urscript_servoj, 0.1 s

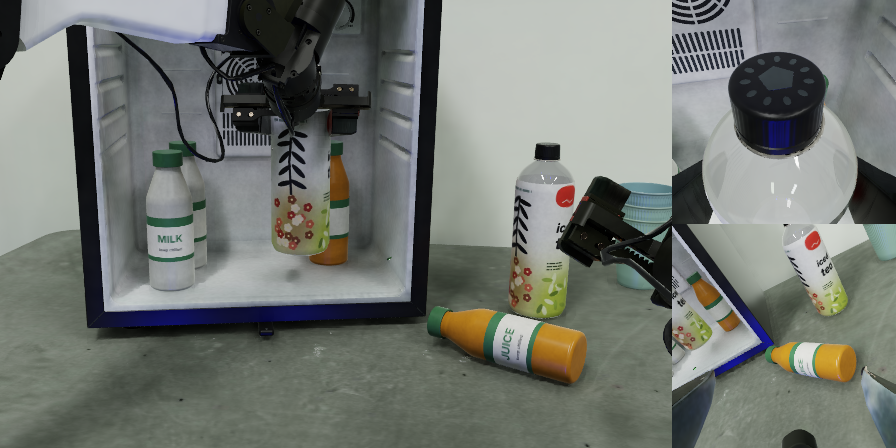R joints 5 7 12 -16 -10 29, 231 -248 177, 94 27 -22, 12 -85 -51, 88. L joints -34 114 106 -26 -35 -21, 521 74 242, 86 10 -50, 11 -99 -1, 66. Camera -339 -108 346, 96 15 -25, 16 -99 0
servoj([0.0949, 0.1160, 0.2059, -0.2735, -0.1830, 0.5124]) # right
rq_move(0) # right
servoj([-0.6008, 1.9967, 1.8434, -0.4489, -0.6143, -0.3701]) # left
rq_move(63) # left

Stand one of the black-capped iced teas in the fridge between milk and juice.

servoj([-0.5574, 2.0934, 1.9781, -0.5330, -0.6787, -0.4291]) # left
rq_move(83) # left
